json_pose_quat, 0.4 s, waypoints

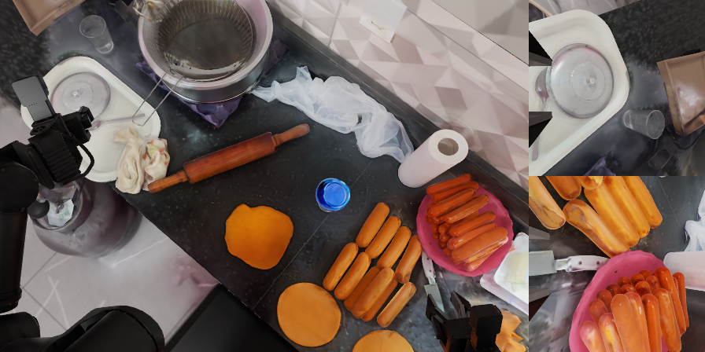R 436 -180 50, 49 50 -71, 72 -69 1, 46. L 216 687 159, 34 59 -73, 87 -50 0, 45. Camera 204 134 1026, 20 16 -97, 64 -77 0
{"right": {"position": [0.436, -0.180, 0.050], "rotation": [0.146, -0.852, -0.362, -0.350], "gripper": 0.046}, "left": {"position": [0.216, 0.687, 0.159], "rotation": [0.183, -0.806, -0.464, -0.319], "gripper": 0.045}}

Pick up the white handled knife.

{"right": {"position": [0.450, -0.163, 0.018], "rotation": [0.147, -0.852, -0.361, -0.350]}, "left": {"position": [0.170, 0.570, 0.149], "rotation": [0.144, -0.856, -0.370, -0.330]}}
